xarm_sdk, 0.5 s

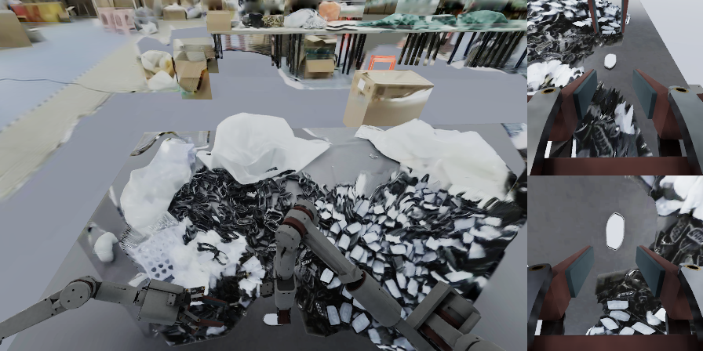R 385 -49 84, -1 -1 -100, 100 4 -1, 49. L 370 113 88, 2 -87 -49, -100 -2 1, 42. Base. Camera 113 0 785, 76 0 -65, 1 -100 1
right.set_servo_cartesian([384.6, -48.7, 84.3, -179.7, 0.7, 92.3])
right.set_gripper_position(535)
left.set_servo_cartesian([369.9, 112.9, 88.0, 179.0, -60.9, -87.8])
left.set_gripper_position(457)
base.move(0.0, 0.0, 0.0)

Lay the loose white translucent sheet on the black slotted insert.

finish()
